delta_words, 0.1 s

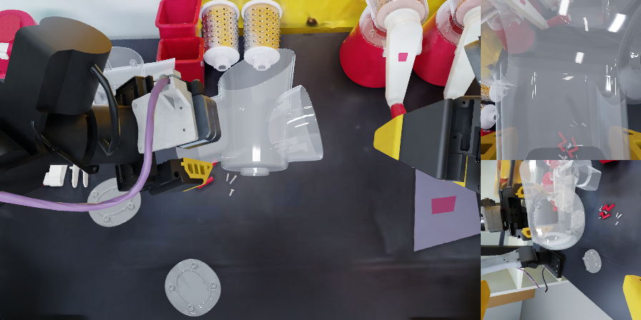R 148 431 185, -83 48 28, 54 81 22, 93. L -48 517 234, 74 62 26, 17 20 -96, 59. Camera 726, 0 93 37, 100 0 0

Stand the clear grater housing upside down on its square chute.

R left 25 up 10 tipaway 1 ccw 1 tipleft 7 L left 3 up 24 near 10 tipaway 1 cw 5 tipright 3 close 16
